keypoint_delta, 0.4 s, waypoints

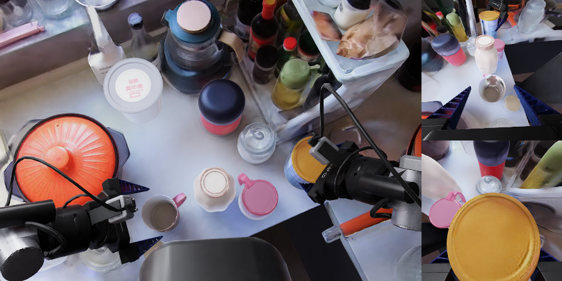R 228 947 201, -47 81 35, 61 1 79, 85. L -124 898 89, 77 59 24, 30 -1 -95, 103. Camera 1060, 0 96 27, 100 0 0

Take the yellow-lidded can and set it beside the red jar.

R464444529515500447438499459 L574459574499483458541480477
